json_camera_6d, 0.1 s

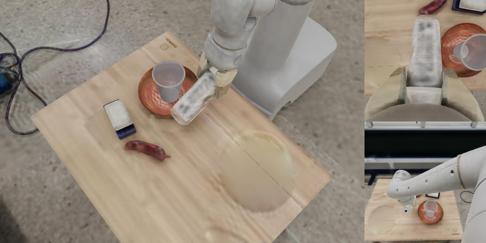R 78 -101 799, -15 56 81, -61 -70 37, 71. Camera 888, 0 -45 -89
{"arm": {"position": [0.078, -0.101, 0.799], "rotation": [-0.777, 0.438, -0.452, -0.610, -0.700, 0.371], "gripper": 0.071}}

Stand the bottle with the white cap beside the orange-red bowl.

{"arm": {"position": [0.031, -0.154, 0.787], "rotation": [-0.852, 0.433, -0.293, -0.521, -0.749, 0.410], "gripper": 0.054}}
